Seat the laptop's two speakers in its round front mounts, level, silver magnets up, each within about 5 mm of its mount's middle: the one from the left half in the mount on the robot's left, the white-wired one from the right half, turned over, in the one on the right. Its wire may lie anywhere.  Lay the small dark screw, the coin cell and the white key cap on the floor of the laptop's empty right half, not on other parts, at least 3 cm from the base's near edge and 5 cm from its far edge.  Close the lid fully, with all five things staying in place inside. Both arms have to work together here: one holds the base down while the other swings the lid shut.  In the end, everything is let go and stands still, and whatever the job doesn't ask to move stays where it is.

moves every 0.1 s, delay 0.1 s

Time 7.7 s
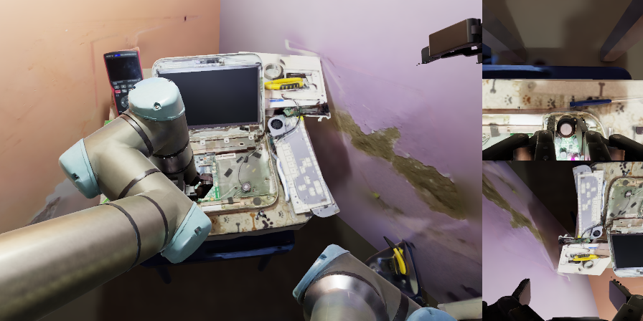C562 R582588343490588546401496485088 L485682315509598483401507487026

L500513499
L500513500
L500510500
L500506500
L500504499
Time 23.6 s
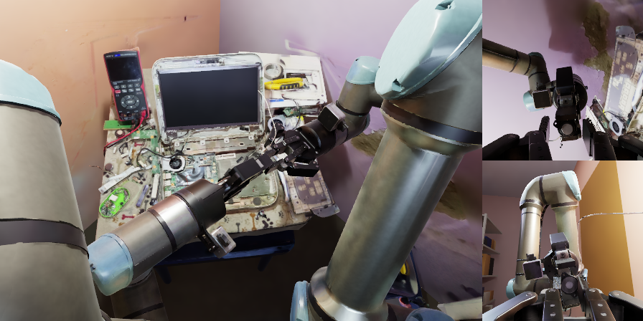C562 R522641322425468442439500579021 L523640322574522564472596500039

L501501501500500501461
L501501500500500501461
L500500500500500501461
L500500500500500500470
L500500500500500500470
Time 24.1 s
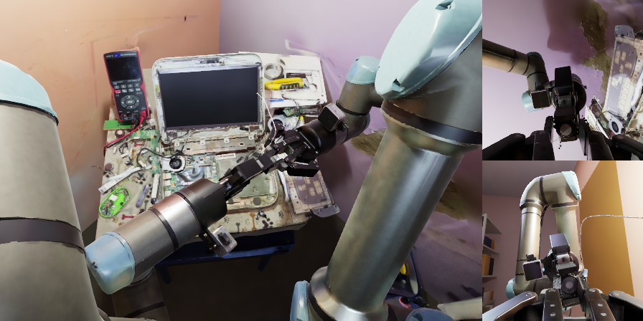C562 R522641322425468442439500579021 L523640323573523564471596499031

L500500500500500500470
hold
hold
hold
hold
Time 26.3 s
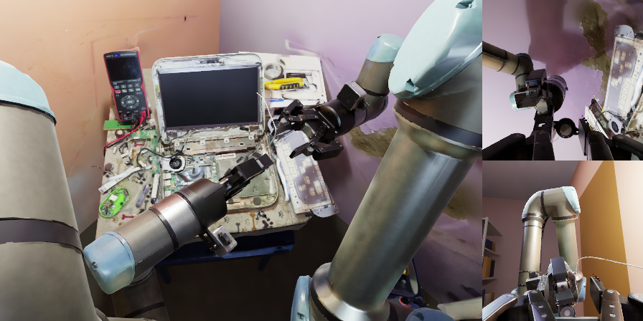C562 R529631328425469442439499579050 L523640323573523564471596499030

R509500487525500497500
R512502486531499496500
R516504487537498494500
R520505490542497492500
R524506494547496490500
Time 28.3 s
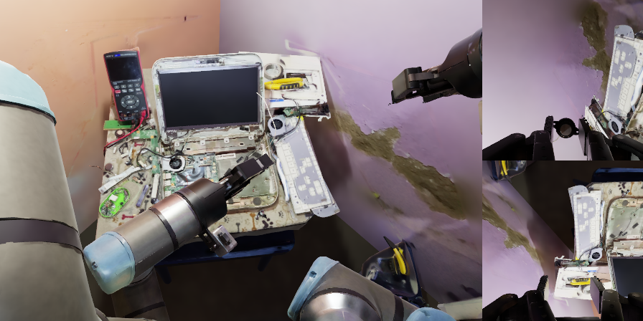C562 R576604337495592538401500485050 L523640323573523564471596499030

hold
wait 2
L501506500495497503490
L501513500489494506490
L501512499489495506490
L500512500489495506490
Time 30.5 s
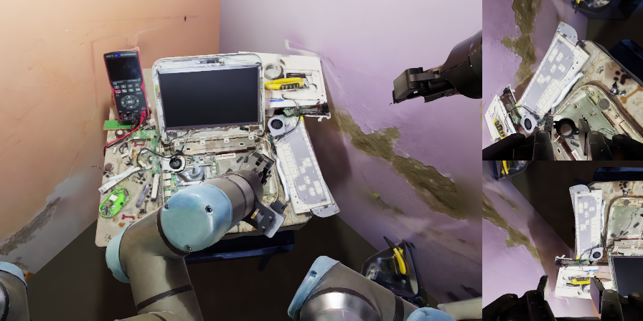C562 R576604337494593538401500485050 L524661322536579550453561436030

L500513499489494507490
L501511500489494505490
L500512500489494505490
L500513499490494505490
L501513500489494506490
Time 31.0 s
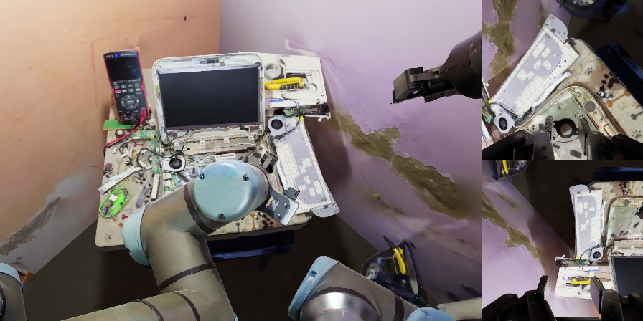C562 R576604337494593538401500485050 L524666322524589539455546423030

L501512499490495506490
L500511500491495505490
L500511499491495505490
L500510500492496504490
L501508500493497504490
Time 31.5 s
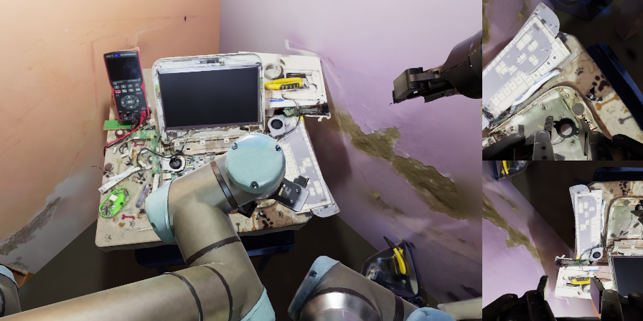C562 R576604337494593538401500485050 L525671322514596526458530414030

L500508500494497504490
L500507499494496504490
L500507499494497503490
L500506500495497503490
L500506500496498502490
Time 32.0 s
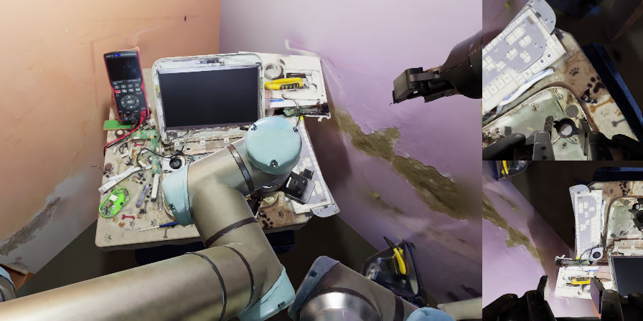C562 R576604337494593538401500485050 L525674322507598516461518410030

L500505500497498502490
L500505499497498502490
L500504500497498502490
L500504500497498502490
L500504500497499501490
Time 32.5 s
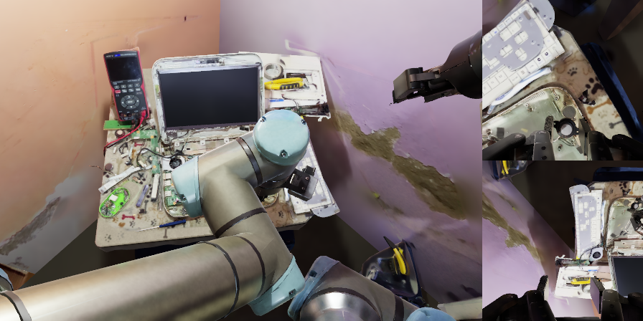C562 R576604337494593538401500485050 L525675321504599513463513408030

L500504500497498501490
L500504500497498501490
L500504500497498502490
L500504500497499502490
L500504500497499502490
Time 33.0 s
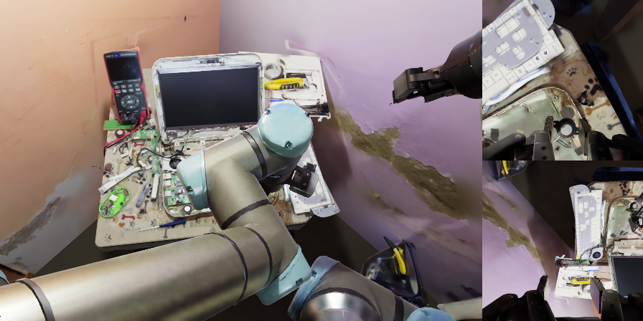C562 R576604337494593538401500485050 L525677321502600508465508407030

L500504500497499501490
L500504499497498501490
L500504499497498501490
L500503500498498502490
L500502500
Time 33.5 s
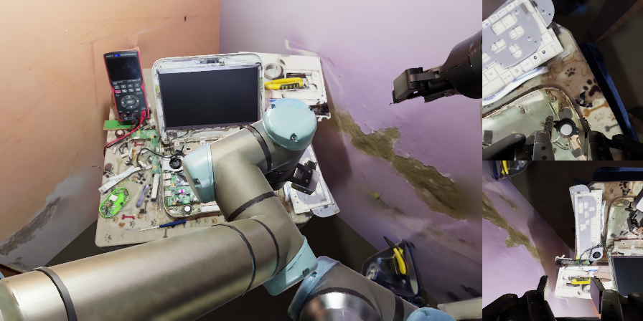C562 R576604337494593538401500485050 L525678321499600504467503406030

hold
hold
hold
L500506500
L500510500
L500513499499499499490
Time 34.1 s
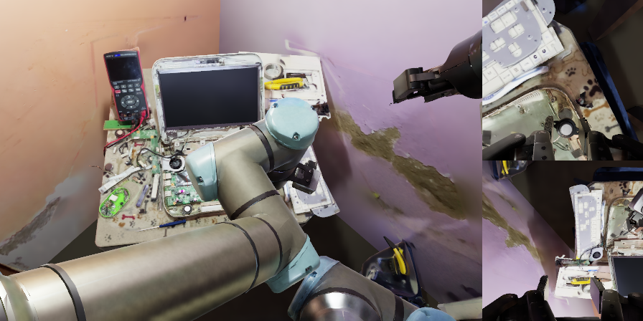C562 R576604337494593538401500485050 L525679321498600503468503405030

L500513499
L500513499
L500513500
L500510500
L500507500
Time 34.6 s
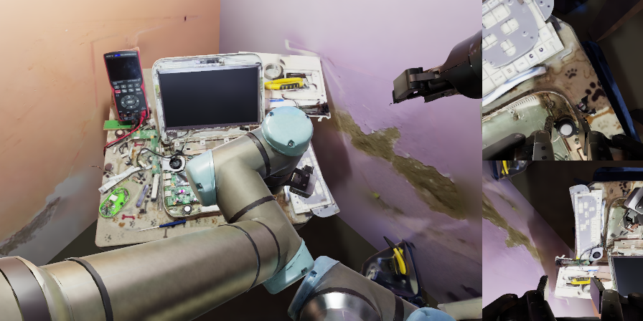C562 R576604337494593538401500485050 L525685321499600503468502405030

L499504500
L499504500
L500502500
hold
L500500500500500500514
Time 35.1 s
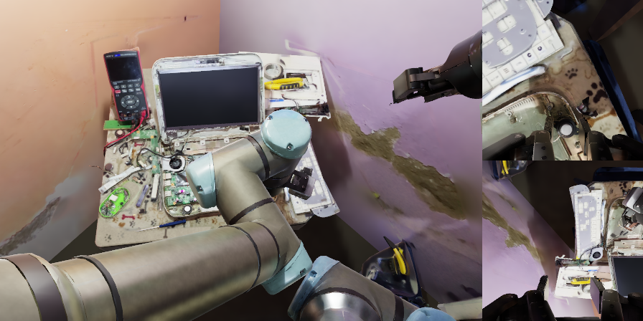C562 R576604337494593538401500485050 L525686321499600503468502405030

L500500500500500500506
L500500500500500500506
hold
L500498500
L499496500
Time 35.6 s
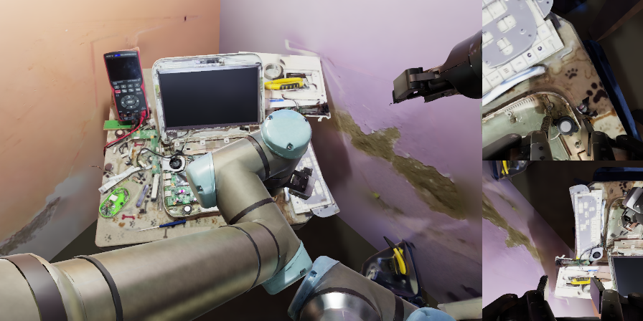C562 R576604337494593538401500485050 L525686321499600503468502405036

L500492500
L500488501
L500483501
L500480501
L500475501500500500519
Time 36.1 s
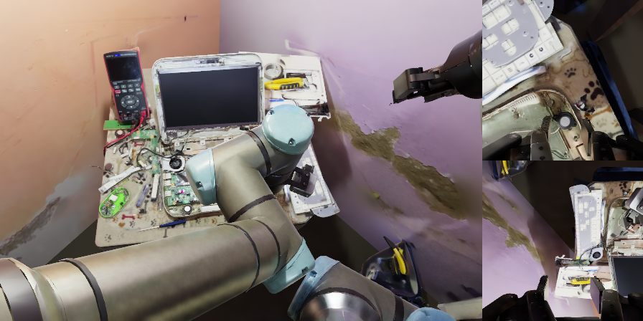C562 R576604337494593538401500485050 L525682321499600502468502405036

L500471501500500500519
L500479500500500500519
L500490500500500500507
hold
hold
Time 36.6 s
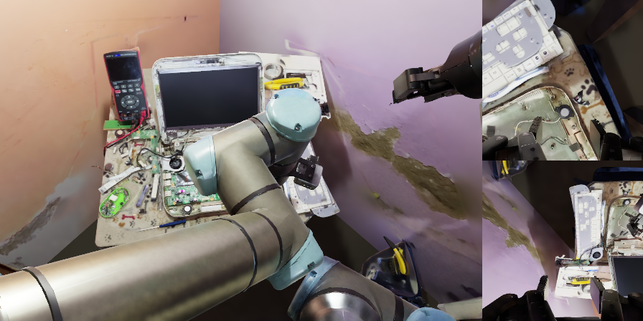C562 R576604337494593538401500485050 L525674321499600502468502405056

L491500504
L464501512
L427504521500502500500
L394506523499504500500
L374508517499505499500
L366510504499505499500
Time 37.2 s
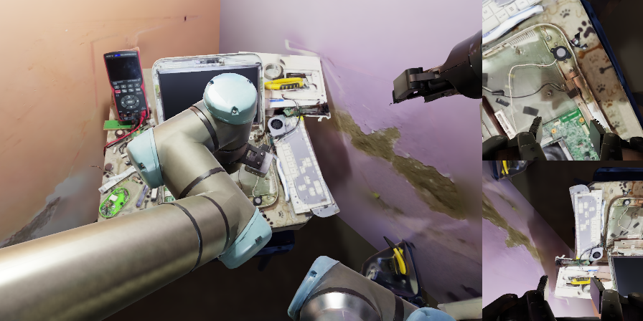C562 R576604337494593538401500485050 L497676328499600502466501406056

L370511490499505499500
L386511480499505500500
L412510477499503499500
L445507482
L476503491
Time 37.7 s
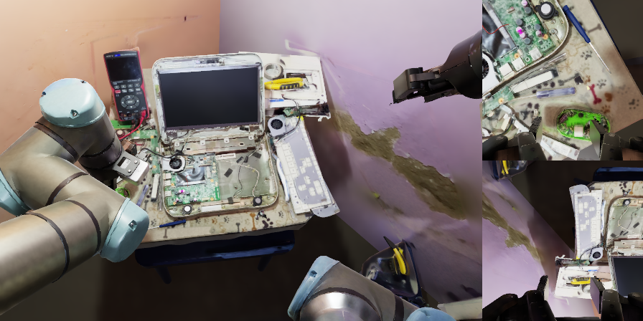C562 R576604337494593538401500485050 L446681322500600500460500409056

L494500497
hold
hold
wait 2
L500505499500502500465
L500510499500502500465
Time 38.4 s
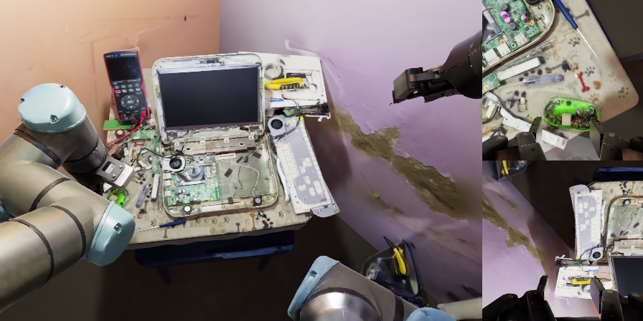C562 R576604337494593538401500485050 L443681321500600500459500409055

L500515499500503500465
L500515499500502500480
L500515499
L500514499
L500511499
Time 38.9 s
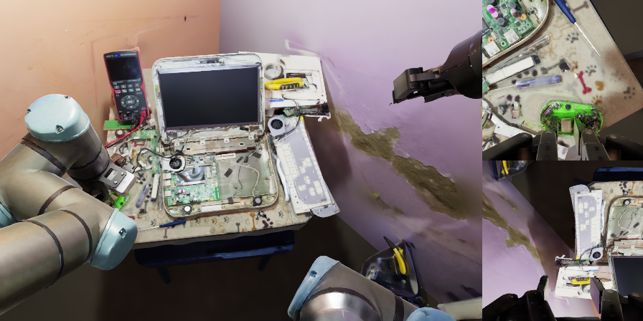C562 R576604337494593538401500485050 L442688320500600500457500410020

L500507499
L501504500
L501504500
L501503500
hold
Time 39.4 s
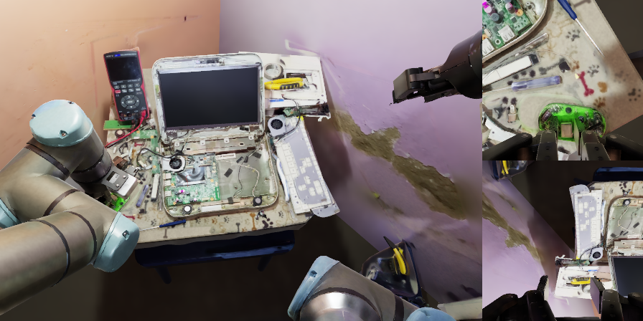C562 R576604337494593538401500485050 L443690320501600500457500410020

L500501499500500501480
L499501499500500501480
L499501499500500500480
L499499499500500500490
L499501499500500500490
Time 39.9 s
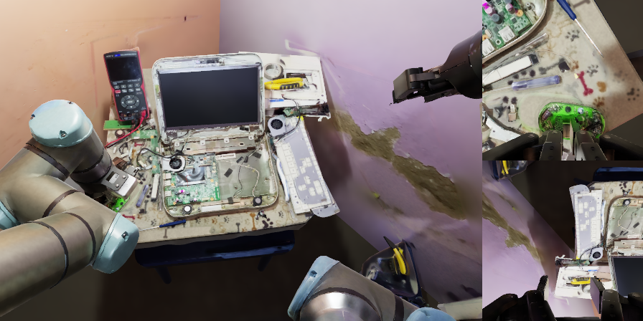C562 R576604337494593538401500485050 L443690320500600501457501410010

L499498499500500500490
L500498500
L500496500
L500492500
L500489500
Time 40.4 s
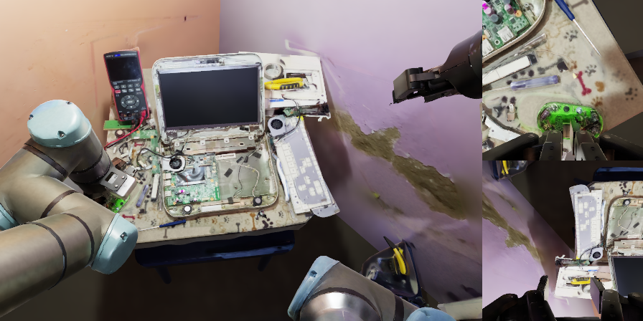C562 R576604337494593538401500485050 L442688320500600500457501410010

L500468501
L500449500
L500458501
L500482500
hold
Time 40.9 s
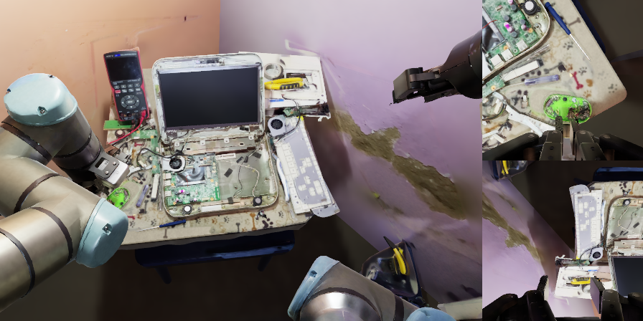C562 R576604337494593538401500485050 L442674320500600501457501410010

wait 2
L507500505
L528499516500498500490
L558498529500496500490
L588499538500493500490
L610503537499492501490
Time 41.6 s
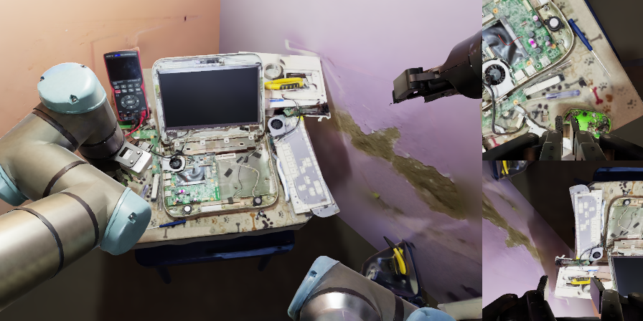C562 R576604337494593538401500485050 L455674327501600501459501409010

L625509530499492501490
L628513518500492500490
L618517507500493500490
L596516499500494500490
L563512496500496500490
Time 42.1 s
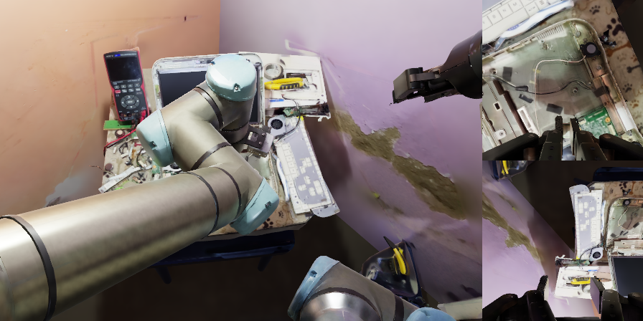C562 R576604337494593538401500485050 L509678337500600500471500404010

L528506496
L507502499
hold
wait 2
L500506501
L500511501
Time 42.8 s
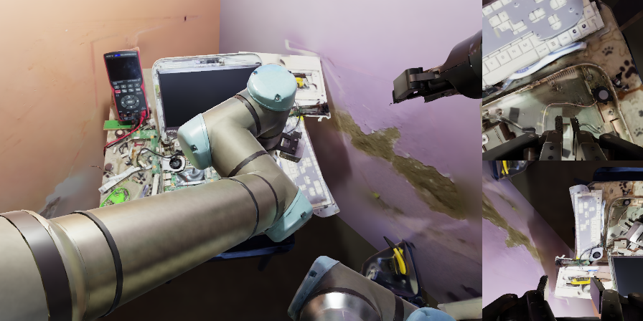C562 R576604337494593538401500485050 L521681336500600500474500404010

L500514501
L499514501
L499515501
L499515501
L499511500
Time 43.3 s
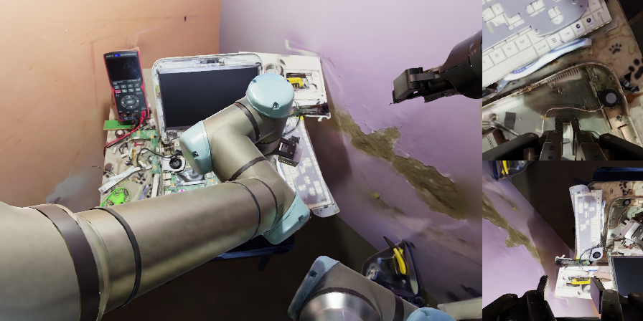C562 R576604337494593538401500485050 L521686336500600500474500404010

L499507500
L499504500
L500504500
L499503500
L499502500
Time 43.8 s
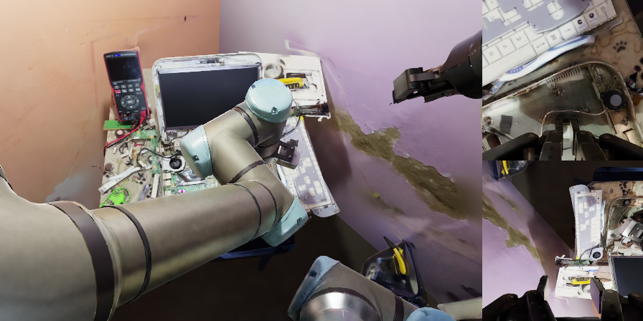C562 R576604337494593538401500485050 L521689336500600500474500404010

L499501500500500500514
L499501500500500500506
L499501500500500500506
hold
L500498500
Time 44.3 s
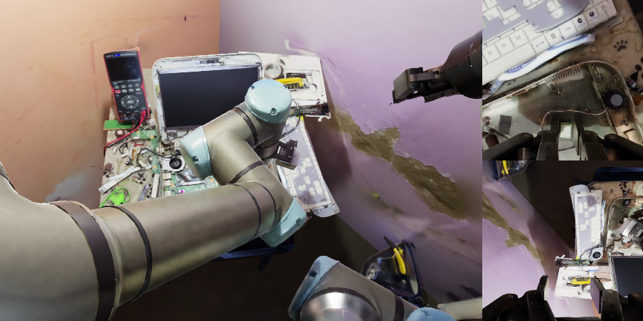C562 R576604337494593538401500485050 L521690336500600500474500404016

L500496500
L500492500
L501487501
L501483499
L501480498
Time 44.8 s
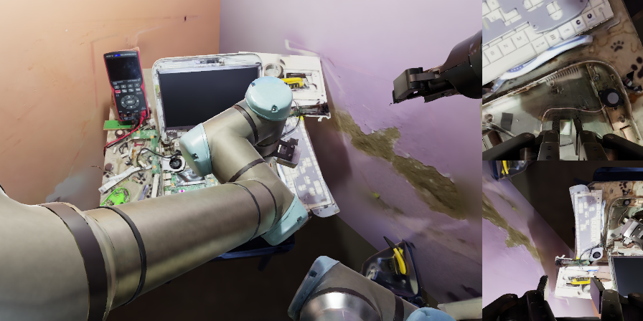C562 R576604337494593538401500485050 L520687336500600500474500404016

L503485493500500500484
L505491489500500500484
L506496486500500500485
L504497487
L504497488
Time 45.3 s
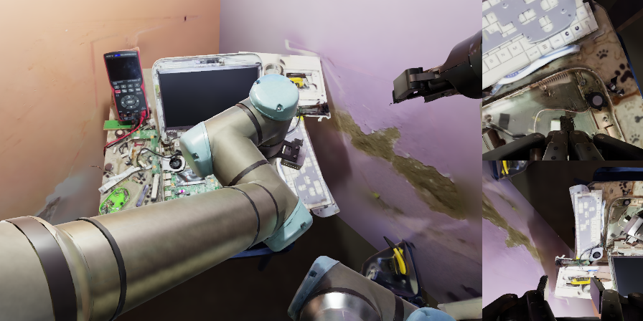C562 R576604337494593538401500485050 L522683332500600500474500404000

L504497490
L503498493
L503498494
L502499493
L504498493
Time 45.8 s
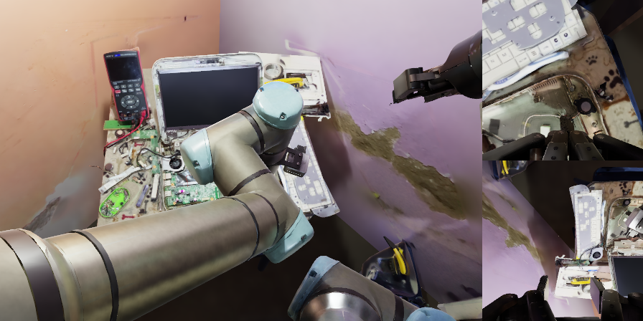C562 R576604337494593538401500485050 L523682328500600500474500404000

L503498493
L503498494
L502498494
L502499495
L502499495
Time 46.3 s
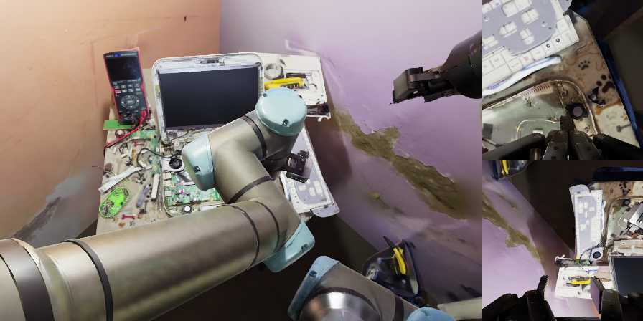C562 R576604337494593538401500485050 L524682325500600500474500404000

L502499496
L502498497
L502498497
L502498496
L502499496
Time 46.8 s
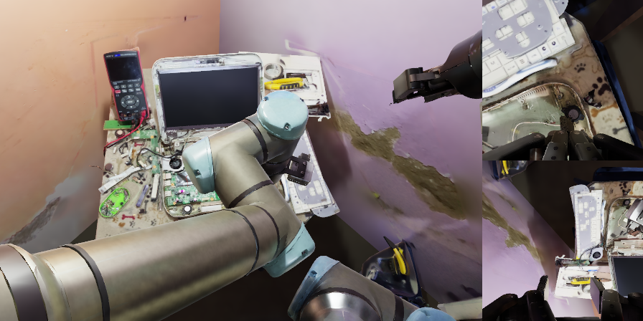C562 R576604337494593538401500485050 L524682324500600500474500404000

L502499497
L501499497
L501498497
L502498497
L502499497
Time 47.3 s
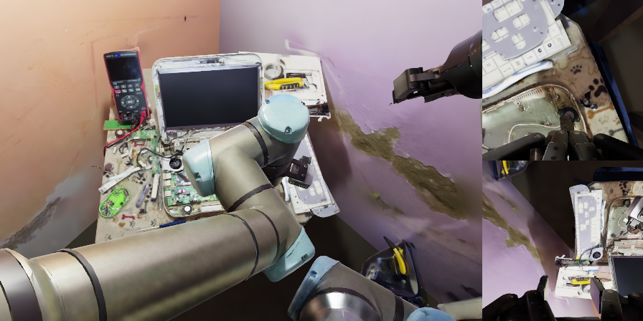C562 R576604337494593538401500485050 L524682323500600500474500404000

L502499497
L501499497
L502498498
L501499498
L501499499
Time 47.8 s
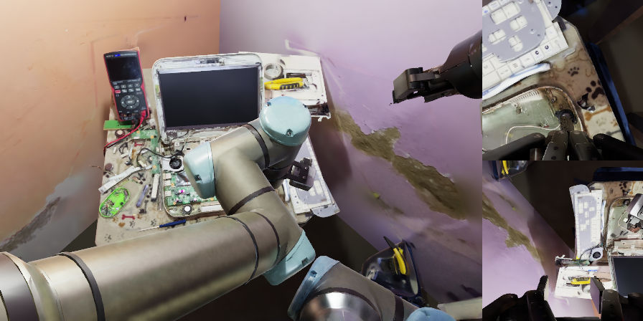C562 R576604337494593538401500485050 L525682322500600500474500404000

hold
L501498500
L501498500
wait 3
L500502500
L500504500
L500506500
L500507500
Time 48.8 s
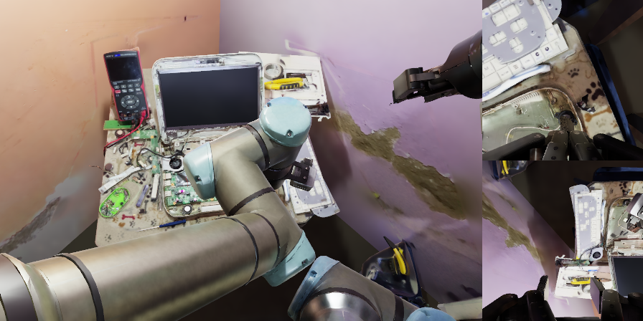C562 R576604337494593538401500485050 L525682321500600500474500404000

L500506500
L500505500
L500504499
L499505499
L499505499
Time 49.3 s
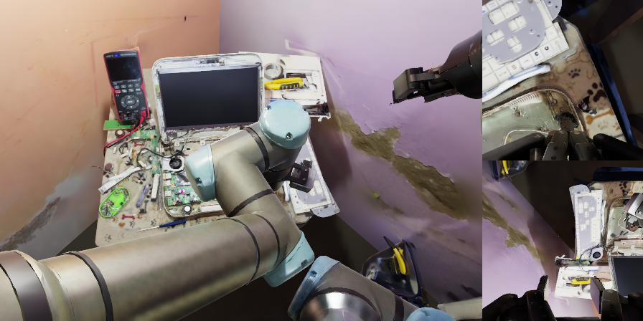C562 R576604337494593538401500485050 L525684321500600500474500404000

L499505500
L499504500
L499504500
L499504500
L499505500
